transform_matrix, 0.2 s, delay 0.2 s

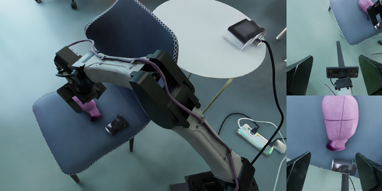R 361 107 547, 16 31 -94, 65 -75 -13, 86. L 280 332 899, 45 -1 -89, 0 -100 1, 87. Camera 31 -6 1162, 47 -16 -87, -19 -98 8
right matrix: 0.745 0.646 0.164 0.361 0.585 -0.751 0.306 0.107 0.321 -0.132 -0.938 0.547; gripper: 0.086
left matrix: 0.892 -0.003 0.453 0.280 0.001 -1.000 -0.007 0.332 0.453 0.007 -0.892 0.899; gripper: 0.087

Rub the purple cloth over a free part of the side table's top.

right matrix: 0.757 0.618 0.214 0.376 0.542 -0.776 0.322 0.112 0.365 -0.128 -0.922 0.553; gripper: 0.087
left matrix: 0.892 -0.003 0.453 0.280 0.000 -1.000 -0.008 0.332 0.453 0.007 -0.892 0.899
